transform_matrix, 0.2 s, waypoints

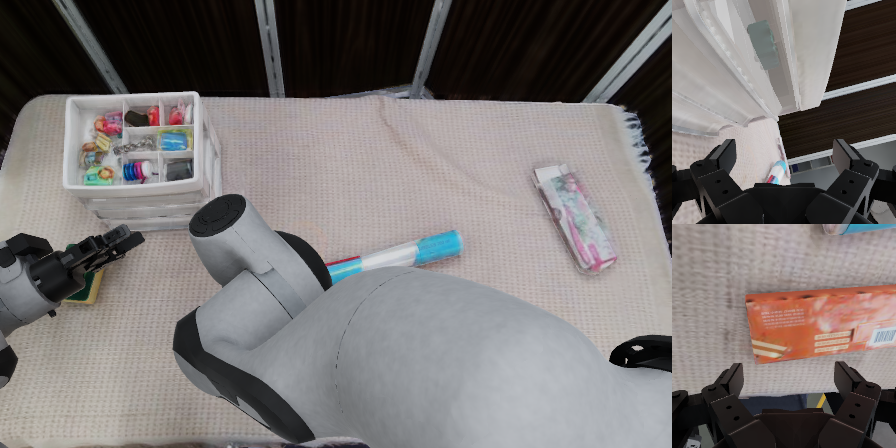R 247 57 95, -30 -23 -92, 21 -96 17, 80. L 414 343 122, 58 -81 0, -21 -15 97, 85. Camera 157 9 869, 36 -2 -93, 3 -100 3
right matrix: 0.930 0.207 -0.304 0.247 0.139 -0.963 -0.231 0.057 -0.341 0.172 -0.924 0.095; gripper: 0.080
left matrix: 0.783 -0.211 0.585 0.414 0.566 -0.147 -0.811 0.343 0.257 0.966 0.004 0.122; gripper: 0.085

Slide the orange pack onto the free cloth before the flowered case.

right matrix: 0.932 0.209 -0.296 0.246 0.145 -0.964 -0.223 0.059 -0.332 0.165 -0.929 0.078
left matrix: 0.777 -0.210 0.594 0.414 0.574 -0.150 -0.805 0.343 0.258 0.966 0.004 0.124
